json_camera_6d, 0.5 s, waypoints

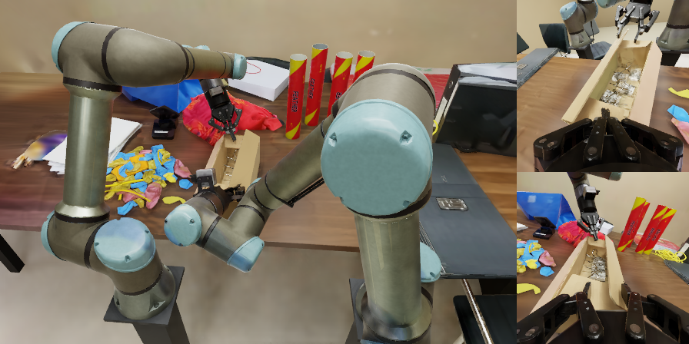R -83 49 959, 21 -20 96, 97 -10 -23, 55. L -87 -121 1177, 36 93 1, -93 36 -10, 0. Camera 822, 0 -75 -66
{"right": {"position": [-0.083, 0.049, 0.959], "rotation": [-0.138, -0.976, -0.169, 0.968, -0.097, -0.231], "gripper": 0.055}, "left": {"position": [-0.087, -0.121, 1.177], "rotation": [0.092, -0.026, -0.995, -0.926, 0.364, -0.095], "gripper": 0.000}}

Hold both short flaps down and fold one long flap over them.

{"right": {"position": [-0.083, 0.052, 0.961], "rotation": [0.151, -0.970, -0.191, 0.983, 0.168, -0.077], "gripper": 0.044}, "left": {"position": [-0.094, -0.129, 1.174], "rotation": [0.148, -0.027, -0.989, -0.906, 0.397, -0.147], "gripper": 0.000}}
